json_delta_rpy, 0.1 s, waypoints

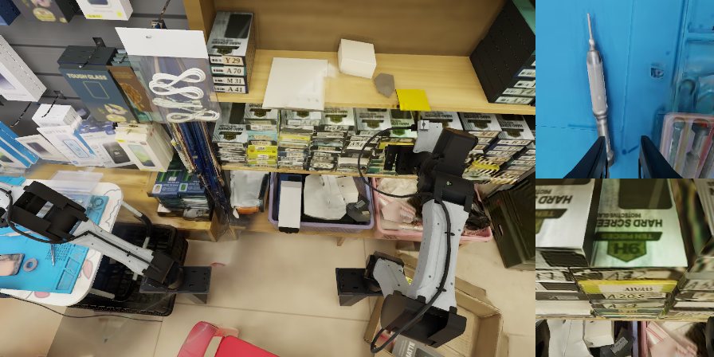R 276 -350 256, 82 -3 -57, -2 -100 1, 98. L 144 788 66, -2 26 -97, 100 4 -1, 22. Camera -187 3 874, 52 2 -86, 1 -100 -1

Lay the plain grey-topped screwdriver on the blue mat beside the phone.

{"right": {"position": {"x": 0.0, "y": 0.0, "z": 0.1}}, "left": {"position": {"x": 31.4, "y": -35.4, "z": 24.2}, "rotation": {"roll": -0.8, "pitch": -1.0, "yaw": -6.5}, "grip": 0.16}}
